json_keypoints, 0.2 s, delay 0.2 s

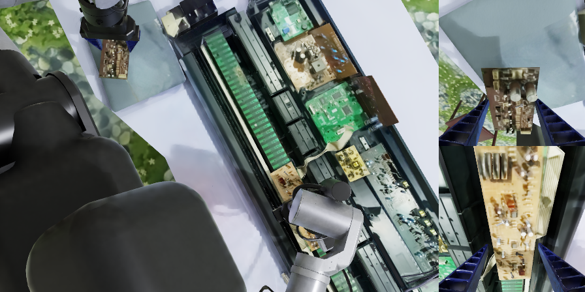R 353 -37 64, 7 9 -99, -100 1 -7, 77. L 126 498 94, -8 -7 -99, 87 -50 -4, 69. Camera 151 -15 1227, 8 15 -99, 89 -45 0
{"right": {"points": [343.9, -47.8, 183.4, 401.2, -37.0, 67.7, 304.0, -36.5, 60.7]}, "left": {"points": [135.6, 506.2, 213.2, 164.5, 475.7, 92.3, 87.2, 520.0, 95.5]}}

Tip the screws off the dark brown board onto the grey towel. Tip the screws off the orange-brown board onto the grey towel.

{"right": {"points": [342.8, -51.9, 208.0, 400.9, -40.8, 92.5, 302.6, -40.7, 85.1]}, "left": {"points": [156.6, 514.1, 203.7, 140.6, 502.6, 82.8, 100.1, 526.4, 95.8]}}
